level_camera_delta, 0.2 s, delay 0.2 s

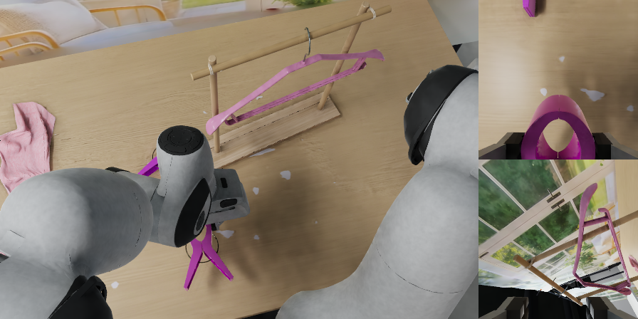R 338 810 516, -85 -25 47, -41 87 -28, 44. L -79 973 300, 3 98 -19, 98 1 22, 49. Camera 1070, 0 91 42, 100 0 0

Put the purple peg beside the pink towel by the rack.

R548483487497496499501 L562506504499494498459
